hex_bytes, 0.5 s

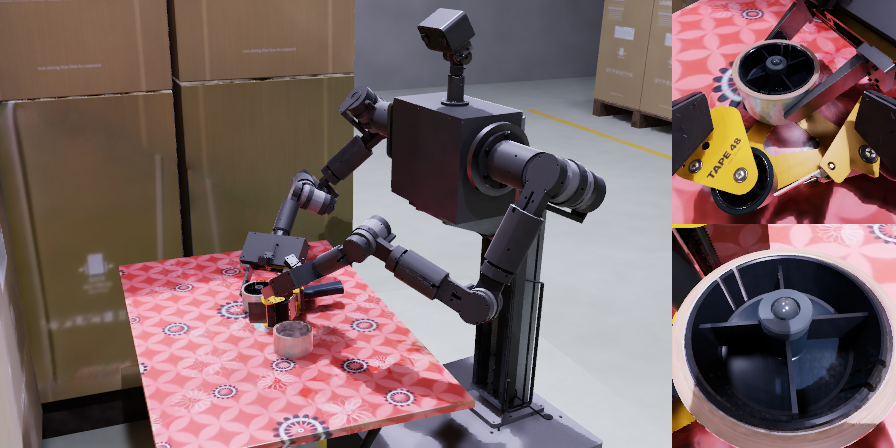R -185 811 1716, -26 65 -72, -93 3 36, 85. L -128 763 1661, -57 56 60, 71 -4 71, 86. Base. Camera 847, 0 34 94, 100 0 0

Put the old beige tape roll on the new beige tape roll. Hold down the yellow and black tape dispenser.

9398057157FD8067F97C97E57FA8028017C27E5000800800800
